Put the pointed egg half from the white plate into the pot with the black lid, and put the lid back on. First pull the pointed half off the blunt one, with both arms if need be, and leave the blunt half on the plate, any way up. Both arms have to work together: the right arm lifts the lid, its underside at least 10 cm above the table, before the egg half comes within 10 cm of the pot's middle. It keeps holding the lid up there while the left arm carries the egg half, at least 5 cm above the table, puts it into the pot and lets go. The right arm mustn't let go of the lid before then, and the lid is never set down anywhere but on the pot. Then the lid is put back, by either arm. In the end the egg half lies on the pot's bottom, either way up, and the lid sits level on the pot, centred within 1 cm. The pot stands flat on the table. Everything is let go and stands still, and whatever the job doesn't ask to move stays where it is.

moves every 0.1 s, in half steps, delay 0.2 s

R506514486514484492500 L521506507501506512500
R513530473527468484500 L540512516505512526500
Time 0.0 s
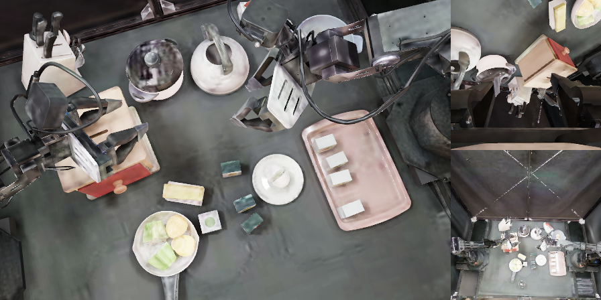C575 R501632305434575501465470411064 L458640304570537561430522568064

R524544454541446476500 L569512522508522537500
R528550444551432473500 L585514522509528545500
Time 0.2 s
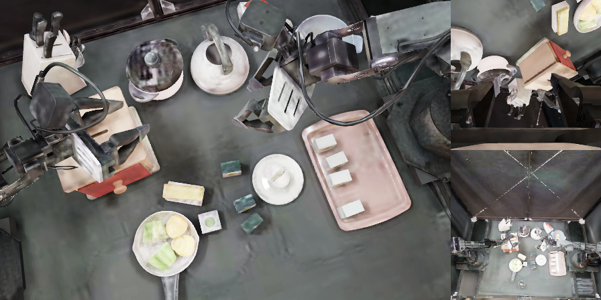C575 R502635303437578502471479407064 L460643305569542559430516570064

R532550443556424472500 L593516519509534547500
R532548445556422470500 L596514514507538546500
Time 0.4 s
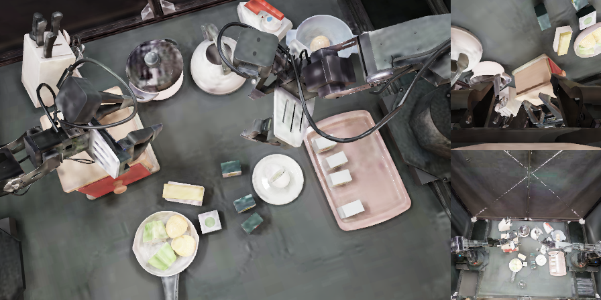C575 R505640299445583502490496401064 L467645307567551554435504576064

R531542450556422470500 L594510509506542544500
R532536451554420472500 L593508505508546541500
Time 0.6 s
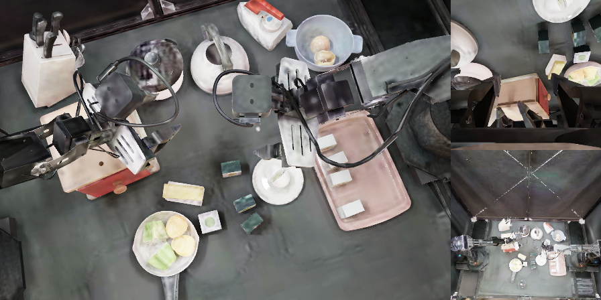C575 R509646295453588505516514402064 L475648308564560548444494583064

R533532453553420473500 L589508498502546537500
R531530456553420473500 L589504491502548535500
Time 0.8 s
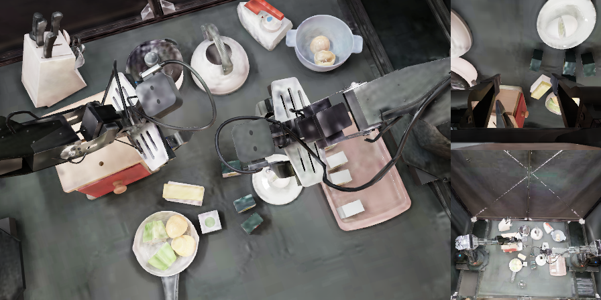C575 R512650291460591509542527413064 L482651309560569540460484590064

R532524460553420473500 L585502484503554532500
R531522462553418473500 L581500479502558530500
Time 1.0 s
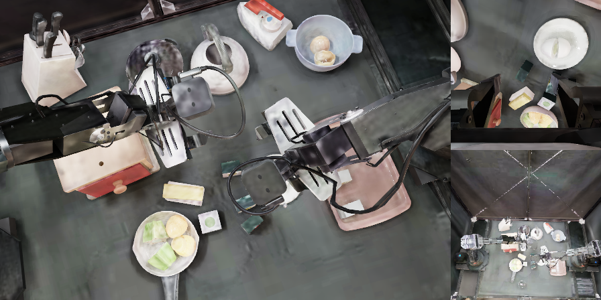C575 R515653288466593515565535432064 L489654308556577531476480595064

R531516464553418473500 L577498472501560527500
R530514467554420470500 L574494467500560523500
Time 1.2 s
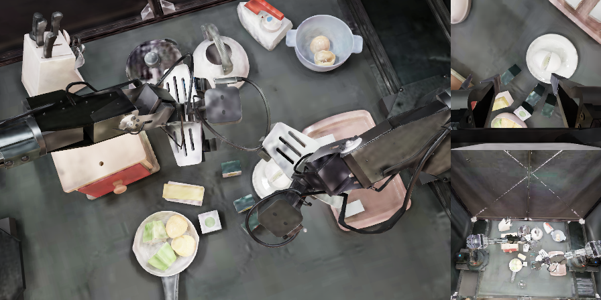C575 R519656285471593523583537459064 L496656306552583521497478597064

R529508469554420470495 L570494459500564521500
R527504471554422472495 L564490455497566519500
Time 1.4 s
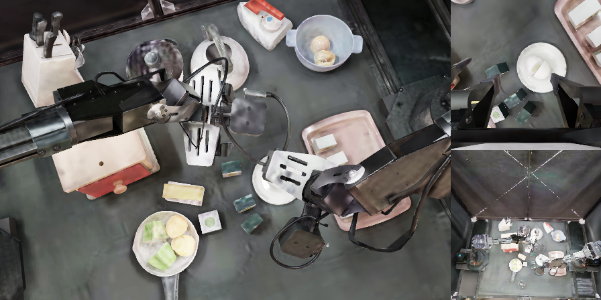C575 R522658282473591531594532488064 L502658303547588511518479596064

R526502474554424472495 L556490455496568514494
R524502474556426470500 L551488454495568512494
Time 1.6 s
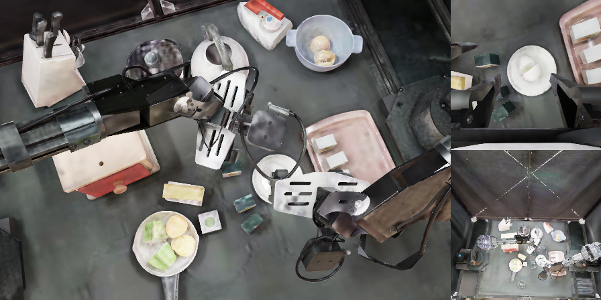C575 R524659280473588540596522517060 L507660299541591500539482590064

R517506481549438474500 L540492459496558507500
R511510487542448480500 L535496461495552504500
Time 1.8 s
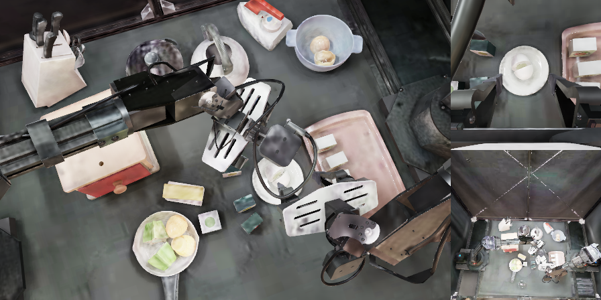C575 R527660278471583548590506543058 L510662295535593490559486580058

R499524496528468488500 L531506468498534499500
R495540505517482493500 L527518471499518496500
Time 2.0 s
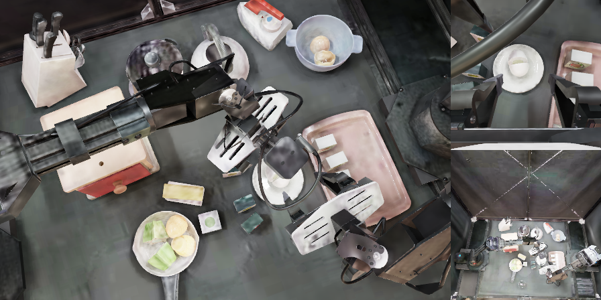C575 R528661277469578554582493557058 L513664292530594483572490569058

R496528507508492498500 L522502483500508494500
R500512506 L518484491500504494500
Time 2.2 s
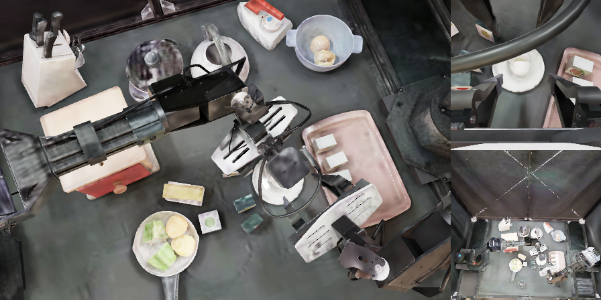C575 R527665277467576556577488562058 L514668290527594480576492564058

R502500506 L514472498502502493500
R504500505 L513468501502500493500
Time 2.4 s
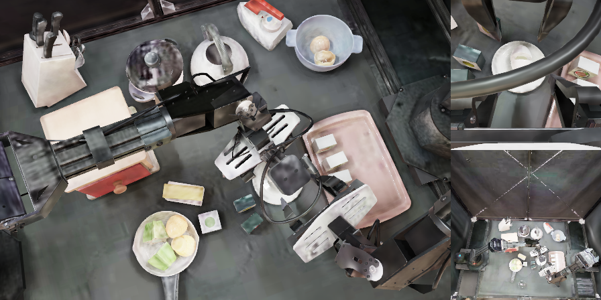C575 R527666277466575556576487564058 L515671289527594479577492563058

R503500503 L511466501502500493500
L510466499502502493500
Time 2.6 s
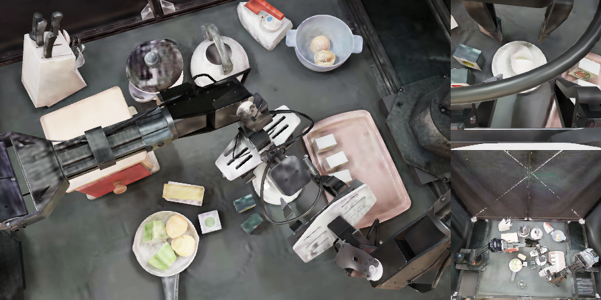C575 R527666277466575556576487564058 L515671289527594479577492563058

L509470502502500493500
L509470502502500493500
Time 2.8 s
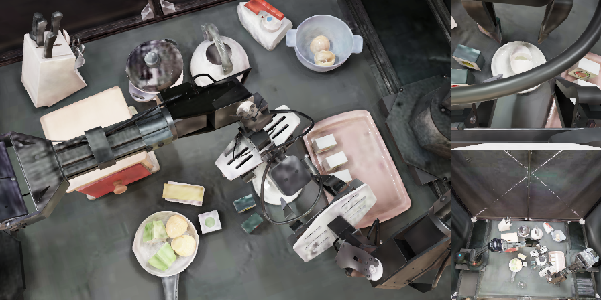C575 R527667277466575556576487564058 L515670289527594480577492563058

L506476500
L504482499
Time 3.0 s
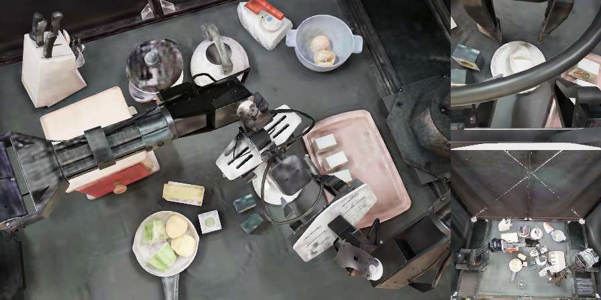C575 R527667277466575557576486563058 L516669289528594480577491563058

L502490499
hold
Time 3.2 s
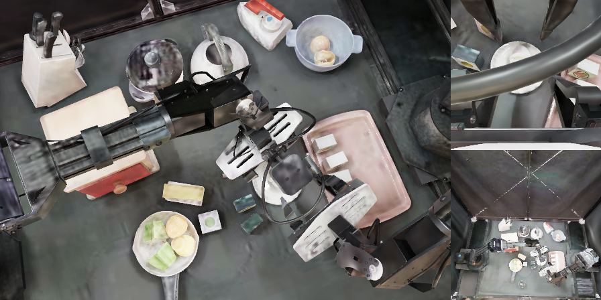C575 R527666277466575557576486563058 L516667289530593480577489563058

hold
hold
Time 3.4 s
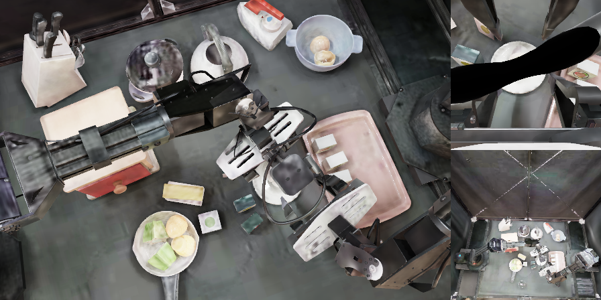C575 R527666277466575557576486563058 L516667289530593480577489563058

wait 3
R489514512 L505516495
R479532522 L509532489
R475542528 L512544484
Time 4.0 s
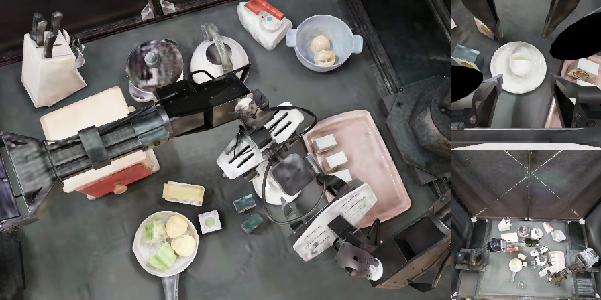C575 R527667278466575557576486564058 L517666289531593481576488563058

R475544530 L511558480
R481536522 L503562482498500507500
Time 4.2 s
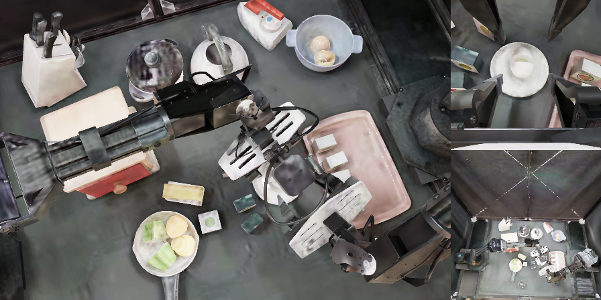C575 R525670280466575556576487563058 L518667288533593482576486563058

R487530514 L499556488496500507500
R493518506 L495544491495500505500
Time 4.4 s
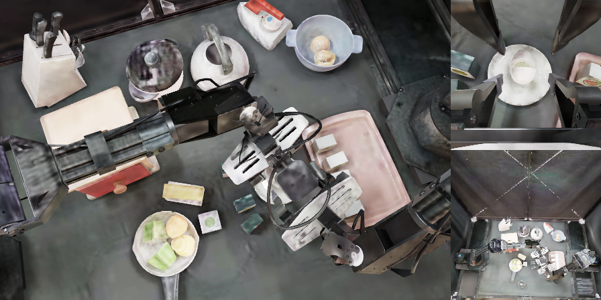C575 R523674282466575556576487563058 L520669287532593481577486563058

R497510503 L495538495497500505500
R499506502 L495532497
